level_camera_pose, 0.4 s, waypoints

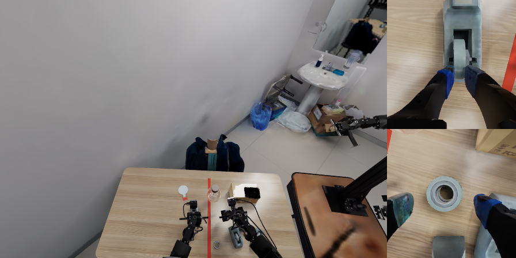R 219 1207 423, -9 86 50, 98 0 18, 65. L -5 1204 386, -3 94 34, 100 1 6, 12. Camera 1278, 0 73 69, 100 1 0
R555802356491586550598500518065 L499801347497594534600501506012

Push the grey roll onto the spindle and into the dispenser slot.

R555802356490586550598500518066 L501802348498595531600500506000
